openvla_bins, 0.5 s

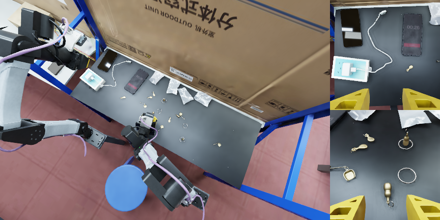R -82 39 817, 25 -71 66, 95 30 -5, 33. L -335 -205 604, 24 -16 96, 86 48 -13, 26. Camera 847, 1 -28 -96

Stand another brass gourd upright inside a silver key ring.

128 128 128 128 127 128 93 128 128 128 128 128 128 71
